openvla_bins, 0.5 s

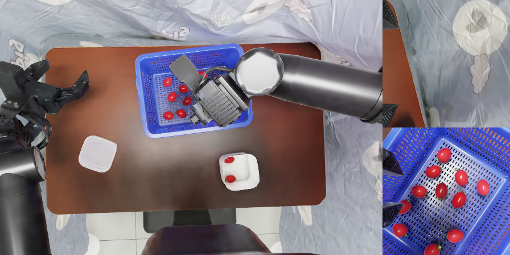R 34 -46 669, -7 3 100, 76 -64 7, 42. L -344 -177 619, 17 -76 62, 96 26 5, 103. Camera 788, 3 -2 -100

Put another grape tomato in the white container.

123 122 153 127 133 157 105 128 128 128 128 128 128 255
